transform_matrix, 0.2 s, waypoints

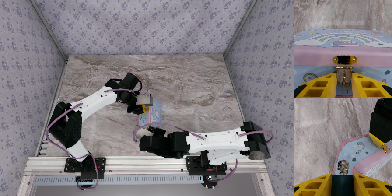R 113 -7 167, 61 41 -68, 79 -38 48, 24. L 251 12 138, -4 -56 -83, -100 3 3, 17. Camera -160 -1 958, 50 -1 -86, -1 -100 0
right matrix: 0.065 0.791 0.608 0.113 0.831 -0.380 0.406 -0.007 0.553 0.479 -0.682 0.167; gripper: 0.024
left matrix: -0.008 -0.999 -0.044 0.251 -0.826 0.031 -0.563 0.012 0.564 0.032 -0.825 0.138; gripper: 0.017

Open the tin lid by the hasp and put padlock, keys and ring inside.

right matrix: 0.069 0.790 0.609 0.114 0.831 -0.383 0.403 -0.007 0.551 0.478 -0.683 0.168; gripper: 0.013
left matrix: -0.058 -0.997 -0.059 0.253 -0.687 0.083 -0.722 0.046 0.724 -0.001 -0.689 0.133; gripper: 0.015
